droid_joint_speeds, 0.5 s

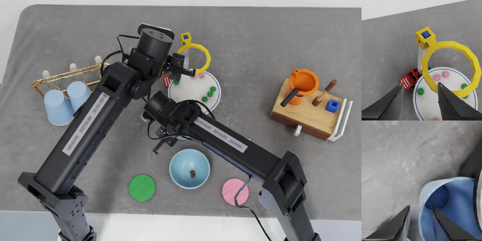R joints 52 121 107 -59 7 -2, 318 54 100, 25 13 -96, 77 -62 12, 23. L joints -32 106 118 -55 -10 -12, 435 60 298, 68 -23 -70, -29 -96 3, 37. Camera -2 2 976, 37 3 -93, 2 -100 -2

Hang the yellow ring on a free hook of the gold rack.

[0.00, 0.00, 0.00, 0.00, 0.00, 0.00, 0.73, -0.05, 0.11, 0.10, -0.01, -0.08, 0.06, 0.61]
